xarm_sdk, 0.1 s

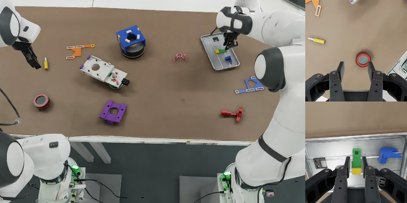R 647 -375 50, 1 0 -100, -98 -20 0, 25. L 366 477 246, 0 0 -100, -85 -53 0, 48. Camera -181 9 1031, 44 0 -90, 3 -100 2
right.set_servo_cartesian([646.5, -375.5, 50.5, -179.7, -0.3, -78.7])
right.set_gripper_position(245)
left.set_servo_cartesian([366.4, 477.0, 245.7, 179.9, 0.2, -58.3])
left.set_gripper_position(469)

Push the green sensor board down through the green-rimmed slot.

right.set_servo_cartesian([645.1, -373.7, 51.5, -179.8, -0.3, -78.7])
right.set_gripper_position(248)
left.set_servo_cartesian([366.6, 477.2, 246.4, 179.9, 0.1, -58.3])
left.set_gripper_position(465)
